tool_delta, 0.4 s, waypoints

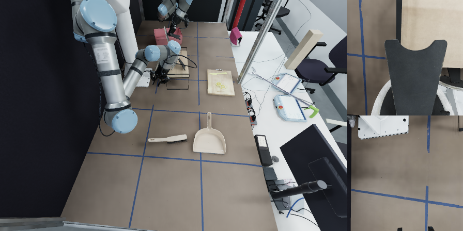R -129 738 771, -43 90 1, 90 43 -3, 36. L -40 688 1356, -49 87 -2, 5 1 -100, 40. Camera 1014, -1 83 56, 100 1 0

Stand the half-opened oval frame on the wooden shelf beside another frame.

R500500500500500500501 L515589533504484508461
